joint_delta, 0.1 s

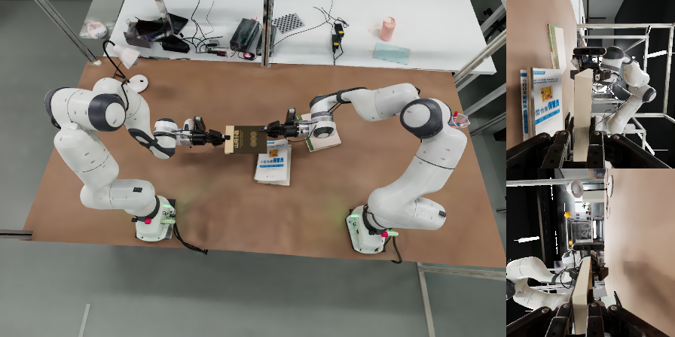R joints -14 45 50 -124 101 128 -77, 393 6 184, -8 100 -1, 0 -1 -100, 16. L joints 3 21 -17 -150 -102 99 81, 342 169 178, 2 -100 1, 0 1 100, 20. Camera -179 16 1190, 34 2 -94, 5 -100 0

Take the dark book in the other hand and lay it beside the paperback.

R500500500500500500500490 L500500500500500500499480
